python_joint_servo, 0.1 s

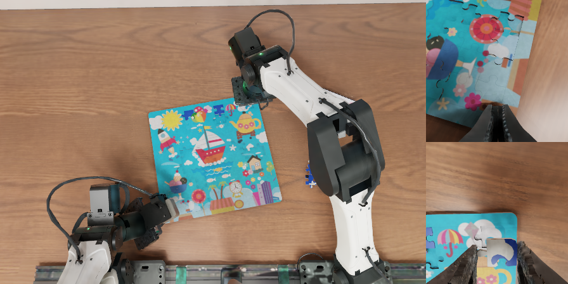R joints 26 130 101 -49 4 15, 444 -58 51, 21 1 -98, 15 -99 3, 33. L joints 2 55 4 -22 38 61, 138 157 20, 28 -59 -75, -90 -43 0, 0. Camera 27 30 890, 33 1 -95, 0 -100 -2
right.servo_j([0.450, 2.275, 1.763, -0.856, 0.077, 0.270])
right.gripper.move(0.033)
left.servo_j([0.038, 0.953, 0.075, -0.375, 0.666, 1.061])
left.gripper.move(0.000)

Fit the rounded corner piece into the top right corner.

right.servo_j([0.463, 2.324, 1.770, -0.839, 0.083, 0.275])
right.gripper.move(0.030)
left.servo_j([0.035, 0.964, 0.064, -0.391, 0.620, 1.064])
